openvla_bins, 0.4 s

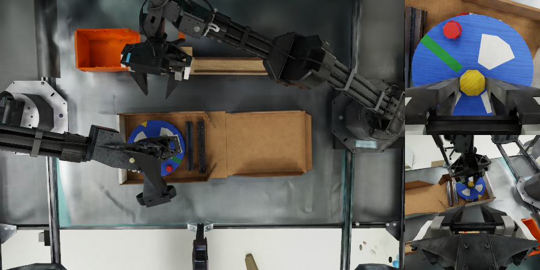R -109 -106 711, -14 72 68, -98 -18 -1, 44. L -128 38 799, 0 -3 100, -96 26 1, 30. Camera 864, 1 3 -100

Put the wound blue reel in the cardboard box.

128 128 128 128 128 128 211 128 128 127 128 128 128 0
